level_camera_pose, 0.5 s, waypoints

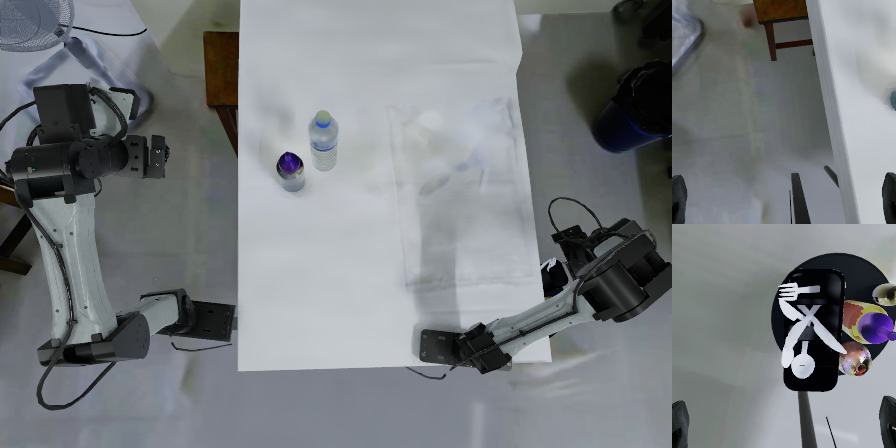R 624 1181 187, 17 98 11, 37 4 -93, 97. L -325 762 307, 5 88 47, 99 0 -11, 98. Camera 1081, 2 97 23, 100 -2 0
R656795297517598511537504407097 L419691327505588547599500489098

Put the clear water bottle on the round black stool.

R638761306523595519563500422097
